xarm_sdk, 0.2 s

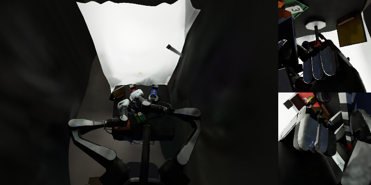R 422 42 176, -12 26 -96, -94 -34 3, 10, tips 34 87 63, 35 53 68, 21 72 4, 37 72 -9, 51 70 -22. L 403 80 124, 23 -80 -55, 95 32 -7, 3, tips 28 -86 78, 25 -56 79, 14 -73 20, 29 -74 7, 44 -78 -6. Camera -118 18 1182, 54 2 -84, 1 -100 -1
right.set_servo_cartesian([422.4, 42.2, 176.4, 178.4, 16.5, -70.7])
right.set_gripper_position(91)
right.move_thumb(34.2, 87.1, 62.6)
right.move_index(34.7, 52.6, 68.2)
right.move_middle(20.5, 71.5, 4.3)
right.move_ring(37.2, 71.7, -9.2)
right.move_little(51.5, 70.3, -22.4)
left.set_servo_cartesian([402.6, 80.2, 123.6, -172.5, 56.3, 114.8])
left.set_gripper_position(28)
left.move_thumb(27.8, -86.4, 77.8)
left.move_index(25.3, -56.0, 79.3)
left.move_middle(13.8, -73.0, 20.4)
left.move_ring(29.3, -73.6, 7.5)
left.move_little(44.1, -77.8, -5.6)

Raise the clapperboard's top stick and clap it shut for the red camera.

right.set_servo_cartesian([422.1, 39.6, 174.6, 177.8, 16.0, -71.3])
right.set_gripper_position(54)
right.move_thumb(34.2, 87.2, 62.7)
right.move_middle(20.5, 71.5, 4.2)
left.set_servo_cartesian([404.7, 78.8, 127.5, -173.8, 57.7, 113.4])
left.set_gripper_position(0)
left.move_thumb(27.8, -86.6, 77.8)
left.move_index(25.3, -55.9, 79.4)
